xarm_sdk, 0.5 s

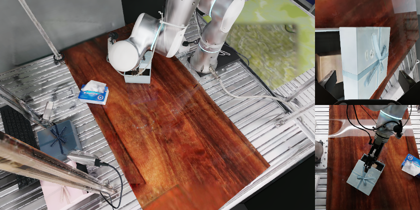R 374 -135 109, -31 -56 -77, -38 -67 64, 96. Camera 610 508 893, -23 -39 -89, -88 47 3
arm.set_servo_cartesian([374.5, -135.5, 109.2, 140.5, -0.2, -29.4])
arm.set_gripper_position(847)

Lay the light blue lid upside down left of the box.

arm.set_servo_cartesian([362.3, -154.1, 96.0, 139.7, -0.1, -29.4])
arm.set_gripper_position(850)
